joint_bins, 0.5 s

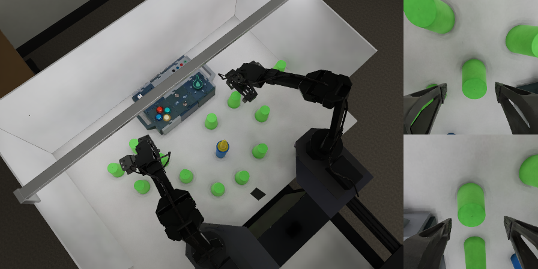R joints 13 21 15 -1 55 104, 391 -203 114, -3 -1 -100, -100 -1 3, 69. L joints -7 19 16 0 56 -81, 394 248 114, -2 0 -100, 96 -27 -2, 69. Camera 120 227 1275, 19 -16 -97, -64 -77 0

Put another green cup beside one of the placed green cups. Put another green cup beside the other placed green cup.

128 131 128 128 125 130 253 128 130 128 128 125 127 255
